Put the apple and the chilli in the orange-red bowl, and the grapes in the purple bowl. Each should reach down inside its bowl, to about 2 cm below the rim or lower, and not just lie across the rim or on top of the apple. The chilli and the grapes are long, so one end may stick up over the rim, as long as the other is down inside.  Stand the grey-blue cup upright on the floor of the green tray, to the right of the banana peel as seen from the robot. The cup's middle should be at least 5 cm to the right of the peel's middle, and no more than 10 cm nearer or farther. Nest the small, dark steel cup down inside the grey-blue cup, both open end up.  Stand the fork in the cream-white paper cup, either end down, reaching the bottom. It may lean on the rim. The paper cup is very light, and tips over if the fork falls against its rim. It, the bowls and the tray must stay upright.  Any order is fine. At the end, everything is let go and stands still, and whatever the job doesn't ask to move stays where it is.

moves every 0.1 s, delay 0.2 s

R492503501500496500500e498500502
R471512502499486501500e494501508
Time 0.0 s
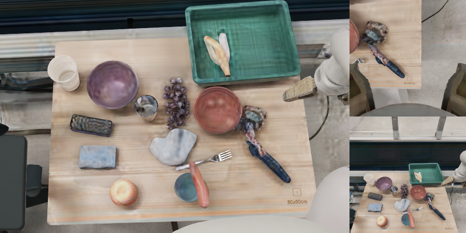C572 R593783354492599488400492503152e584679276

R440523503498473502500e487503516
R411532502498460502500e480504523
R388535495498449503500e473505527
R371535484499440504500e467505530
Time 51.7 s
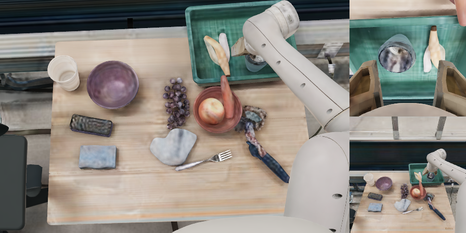C572 R557799401499597524600499505102e578702297

R473460490
R473460490
R483475495
R493490500
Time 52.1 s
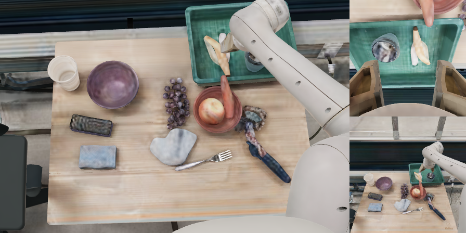C572 R547784396499597524600499505099e576693293

hold
hold
R484509496498498500500e494501506
R447535486493495499500e476506521
R410562471487492497500e455512538
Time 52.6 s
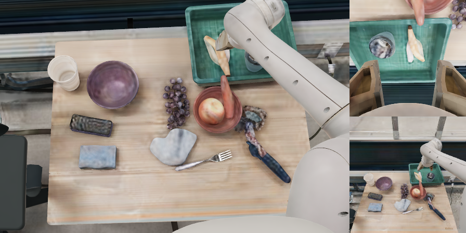C572 R543780395499597524600500505099e573691293

R394575457484489495500e440516545
R408567452485490494500e439514539
R441544464490493495500e456510525
R477518485497496497500e480504510
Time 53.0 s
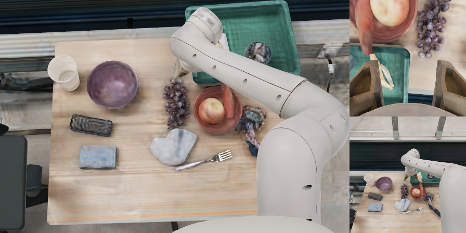C572 R511804381503600507599496515099e558694304

R497504498
hold
hold
hold
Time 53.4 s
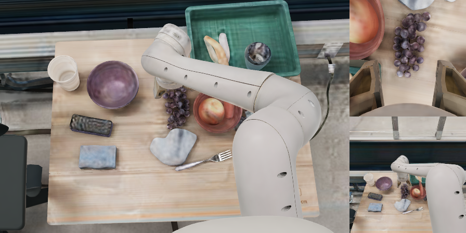C572 R501812374506600501598493520099e548697309

R500511501
R500523501
R500528498499500500495
R500525497499500500495
R500520498
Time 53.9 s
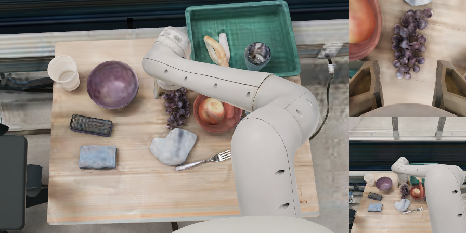C572 R501817374506600502598494520098e548699310

R500512498
R500510499
R500510500
R500511499
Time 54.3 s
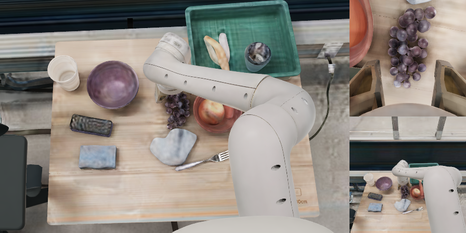C572 R501823374506600502598494520094e547702312

R499509499
R500507499
R500506500
R500506500
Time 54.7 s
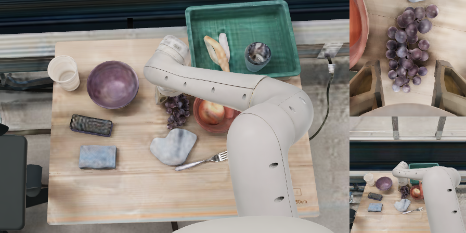C572 R501827374506600502598494520094e546704313

R500507499
R499506500
R500504500499500500460
R499502500500500500460
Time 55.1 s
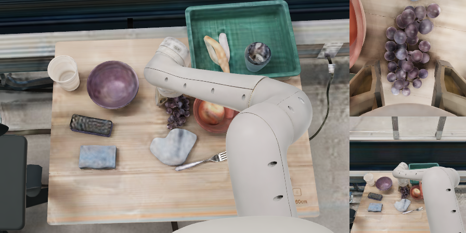C572 R501829374506600502598494520094e546705314

R500501499500500499460
R499501498500500500471
R499501499499500500471
R500501499499500500471
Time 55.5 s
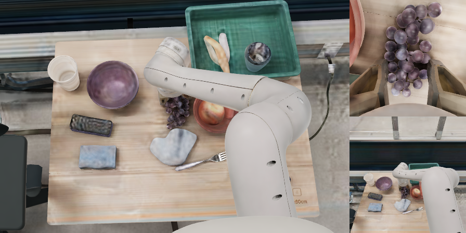C572 R501829374506600502598493520069e546706314

hold
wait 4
R499491499
R500481499
R488467503
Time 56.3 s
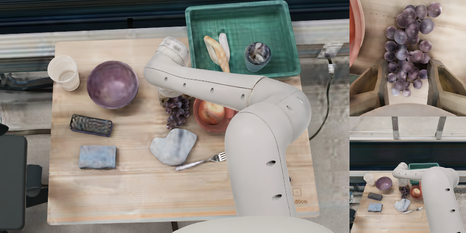C572 R501829374507600501598493520069e546705314

R475460505
R467457507
R467457506
R468457506
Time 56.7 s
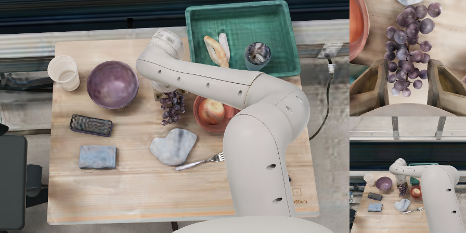C572 R494815374507600500598493520069e542700312

R468457506
R480473504
R492489503
R500497501
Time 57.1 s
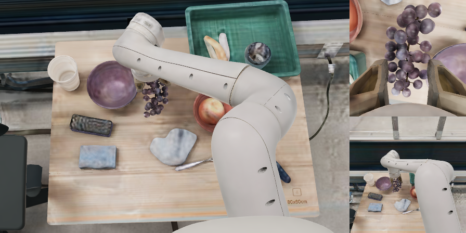C572 R484802375507600500598493520069e537696311

R501498501
R500498501
R500498501
R500498501
R500498501
R500498501
R500498501
R500498501
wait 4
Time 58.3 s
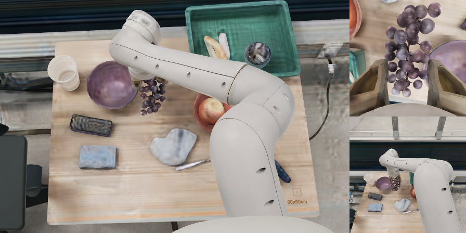C572 R483801376507600501598493520069e536695311

R498501500500502501490e499501501
R491502500498508503490e497506504
R481505502496516505490e493513508
R473509502494522506490e489521513
R467511502491527508490e486526515
R463512502489530509490e485529516
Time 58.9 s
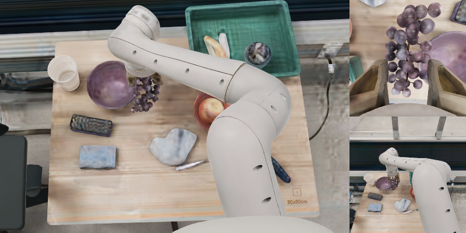C572 R478801376501600497600499502069e535698313

R463512504488532508490e484532516
R464511504486531507490e484533515
R466509503486529506490e484532513
R471508503486526505490e486529511
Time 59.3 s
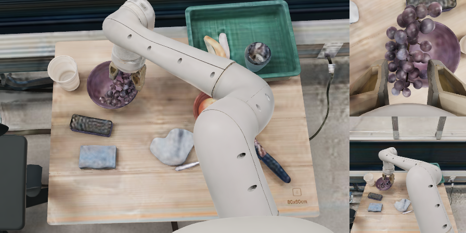C572 R463803377485597483590506456068e529709318

R476507503488522504490e488526509
R483507503491516502490e491520506
R489505500494509502490e494513504
R496503500497503501490e497506502
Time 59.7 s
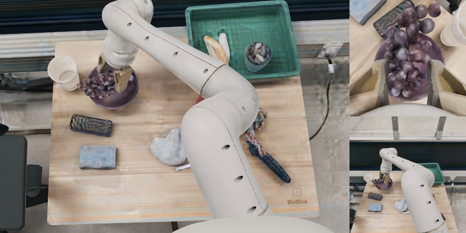C572 R451805378471592474567500426068e524719322

R500502500
R500503500
R500503499
R500502499
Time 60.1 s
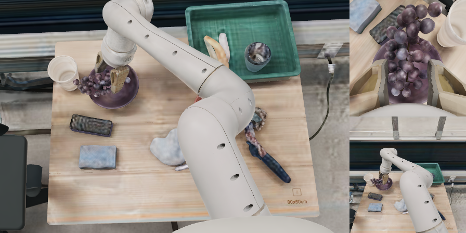C572 R450805378469591472563498422068e522722323

R500502499
R500502499
R500502499
R500502499
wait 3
R500511500
R500518500
R500520499
R500511499
R500509500
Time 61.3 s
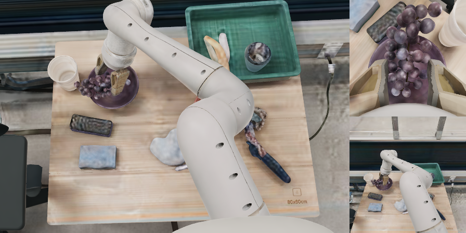C572 R449811378468591471563498423068e522724323

R500510501
R500510500e497499501
R500507501e497497500
R501506500
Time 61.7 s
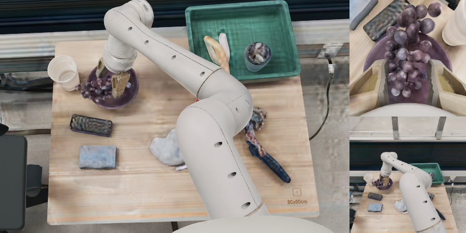C572 R449814378468590471563497423068e522726324

R500505500
R500505500
R500506500
R500507500
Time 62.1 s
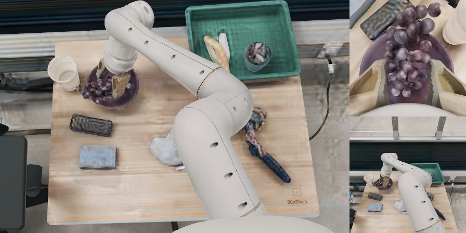C572 R449816378468590471563498423068e521726324

R501505500
R501504500
R501504500
R501504500
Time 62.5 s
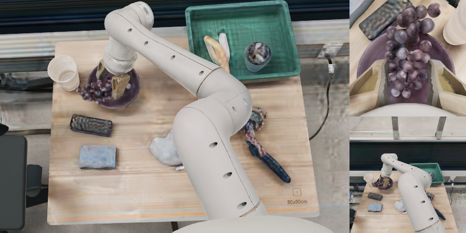C572 R449817378468590471563498423068e520726324

R501503500
R502503500
R502503500
R502503500
R502502500500500499517
R502502500500500499517
R502502500500500499513
hold
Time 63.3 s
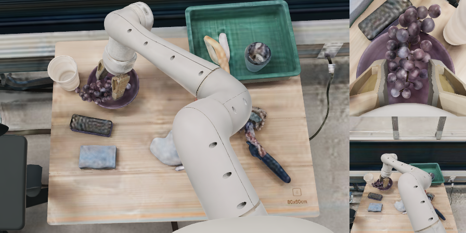C572 R449818378468590471563498423076e520727324

hold
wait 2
R500486500
R499472500
R507461494
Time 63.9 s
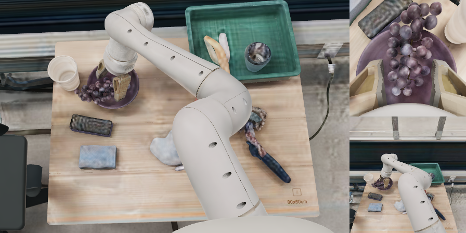C572 R450817377470591471563496423083e521724324

R517458486
R524456484501501501494
R523456484501501501494
R522457483501500501492
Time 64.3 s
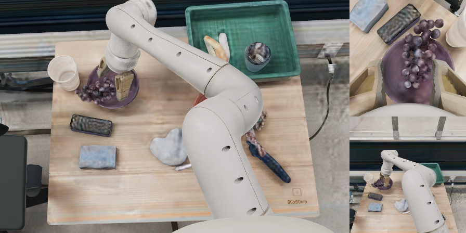C572 R455802372470591471563496423081e528714320

R522457483501500501495
R514473491
R505489498e503489495
R499498499e497495499
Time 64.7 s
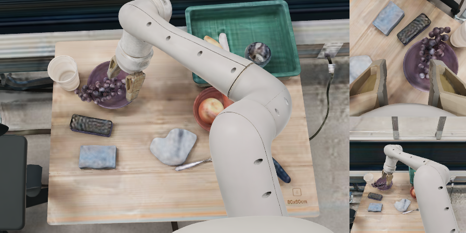C572 R463789367469591472563497423074e537703315

R499498501
R498498501
R499498501
R499498500
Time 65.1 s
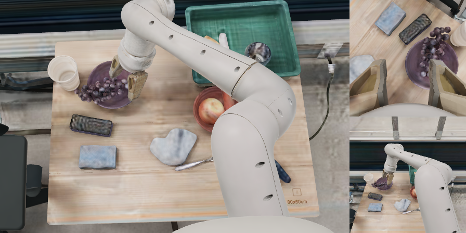C572 R464788367469591472563497423074e539701313

R499498500
R499498501
R499498501
R499498501
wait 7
R506504496499501499500e504500499
R522517487498504495500e516502496
R544532474496507489500e533504491
R561540460495510486500e547505485
R569543449497511484500e557506478
R570539443500511484500e562506470
